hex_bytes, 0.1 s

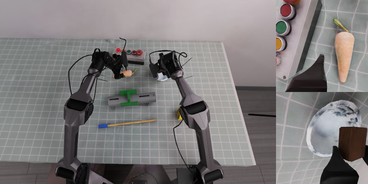R 152 827 542, 6 91 41, -35 -37 86, 41. L -91 834 536, 34 90 28, 17 23 -96, 80. Camera 917, 0 91 42, 100 0 0

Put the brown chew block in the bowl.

8097F5827800800800FFF800800800800800800302
